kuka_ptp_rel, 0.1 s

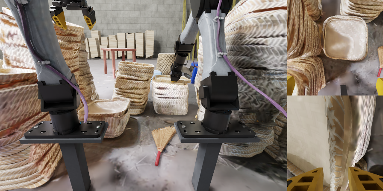R joints -1 121 81 -20 -4 97, 502 -204 281, 51 7 -86, -86 13 -50, 25. L joints 12 76 97 -84 5 12, 270 255 552, 46 1 -89, -1 -100 -1, 93. Camera -310 -2 485, 93 -1 -37, -1 -100 1

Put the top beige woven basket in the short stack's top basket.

R: PTP_REL {A1 0.00, A2 0.13, A3 0.28, A4 -0.23, A5 0.05, A6 0.05}
R: GRIP(25.3)
